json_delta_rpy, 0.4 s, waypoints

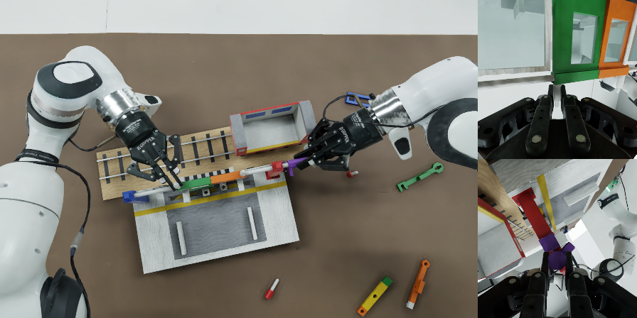R 558 -129 173, -39 79 -47, -86 -14 48, 18. L 507 137 191, -79 -61 -3, 61 -79 -4, 12. Camera 454 15 873, 15 -1 -99, 0 -100 1

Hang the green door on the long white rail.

{"right": {"position": {"x": 0.9, "y": 7.5, "z": 0.8}, "rotation": {"roll": 0.0, "pitch": -0.4, "yaw": 0.1}, "grip": 0.00}, "left": {"position": {"x": 0.2, "y": 1.4, "z": 1.2}, "rotation": {"roll": 1.1, "pitch": -0.3, "yaw": -0.1}, "grip": 0.00}}
